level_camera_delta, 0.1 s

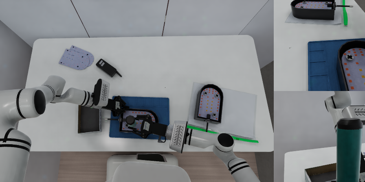R -38 710 78, -94 26 24, 25 -1 97, 32. L -73 801 156, 71 71 -4, -6 0 -100, 3. Camera 852, -3 96 29, 100 3 0

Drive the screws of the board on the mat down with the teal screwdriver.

R485497500500500502468 L500500500500500500497
